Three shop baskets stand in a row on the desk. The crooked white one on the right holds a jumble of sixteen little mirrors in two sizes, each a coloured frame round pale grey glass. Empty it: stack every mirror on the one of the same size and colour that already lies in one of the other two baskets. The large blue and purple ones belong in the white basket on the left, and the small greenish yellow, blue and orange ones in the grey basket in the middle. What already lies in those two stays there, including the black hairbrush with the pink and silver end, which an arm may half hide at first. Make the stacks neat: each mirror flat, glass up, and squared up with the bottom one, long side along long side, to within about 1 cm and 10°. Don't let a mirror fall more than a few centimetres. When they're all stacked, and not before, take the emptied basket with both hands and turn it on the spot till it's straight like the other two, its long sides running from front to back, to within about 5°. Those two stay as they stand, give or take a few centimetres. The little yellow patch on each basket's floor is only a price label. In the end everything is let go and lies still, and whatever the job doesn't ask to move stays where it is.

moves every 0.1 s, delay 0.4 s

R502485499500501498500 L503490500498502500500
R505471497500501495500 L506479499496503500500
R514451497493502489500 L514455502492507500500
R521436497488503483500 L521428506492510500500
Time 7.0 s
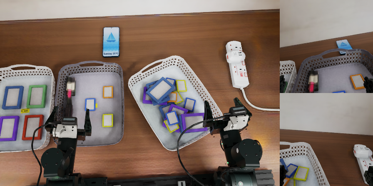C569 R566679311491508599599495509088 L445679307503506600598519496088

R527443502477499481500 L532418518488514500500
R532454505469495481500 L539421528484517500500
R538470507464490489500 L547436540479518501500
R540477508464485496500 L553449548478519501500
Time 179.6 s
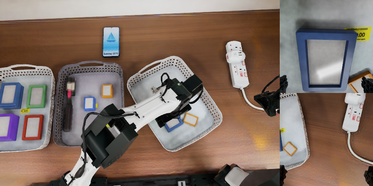C569 R598663310476582552596512527088 L528716309504600503587495549083

hold
hold
hold
hold
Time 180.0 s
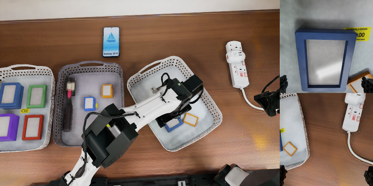C569 R598663310476582552596512527088 L529716309504600503587495549083

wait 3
L500508501
L500516500499500502500
L500520499498500503500
L500521499498500503500
L502514501
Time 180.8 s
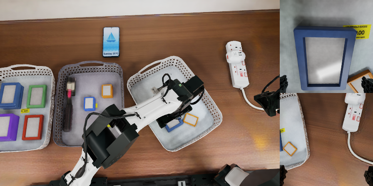C569 R598663310476582552596512527088 L529716309504600503587495549083

L503509502
L502504502
L501502501
hold
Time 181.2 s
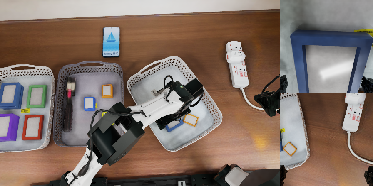C569 R598663310476582552596512527088 L528723308499600500587501549083

hold
hold
L500502500
L499502499
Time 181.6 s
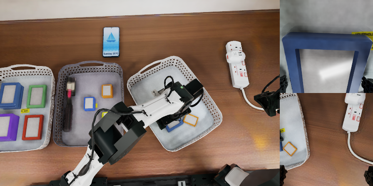C569 R598663310476582552596512527088 L529724308500600501587499549083

L499502499
L498502499499500501476
L498502498499500501476
L498502498499500501489
L498501499499500501494
L498501499499500501494
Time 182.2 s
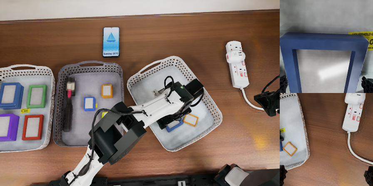C569 R598663310476582552596512527088 L530724309501600501587499549077

L499501499500500501494
L501482501502500497460
L502462502505500494490
L497435502505501494490
L494410503506502493490
